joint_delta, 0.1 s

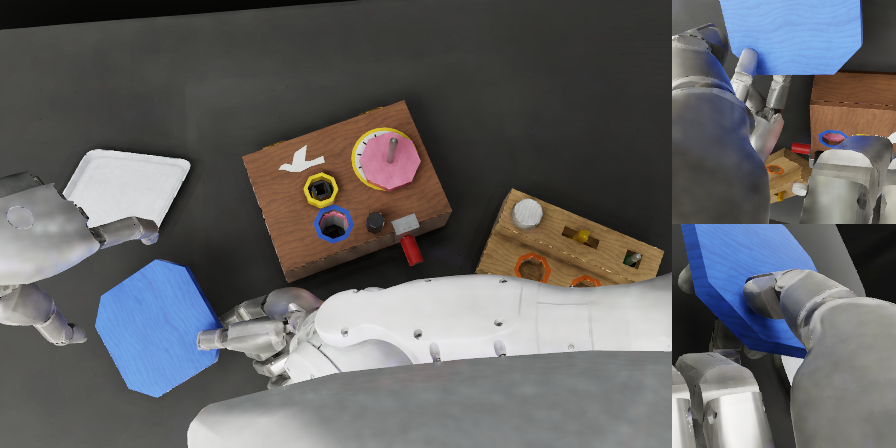R joints 70 -14 -17 85 -1 -38 -19, 314 164 94, -12 93 -35, -25 31 92, 8, tips -42 -90 190, -41 -102 190, -22 -77 97, -3 -81 91, 17 -86 82. L joints 127 -72 -55 110 -113 2 15, 360 241 208, -10 -4 -99, 81 -58 -6, 92, tips -56 52 198, -60 161 194, -18 81 98, 1 83 91, 21 85 83. Camera 196 38 899, 27 -3 -96, -10 -99 0

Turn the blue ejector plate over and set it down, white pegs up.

R500500500500500501500492i500500500 L445601541428683550491489t502505501i503493502
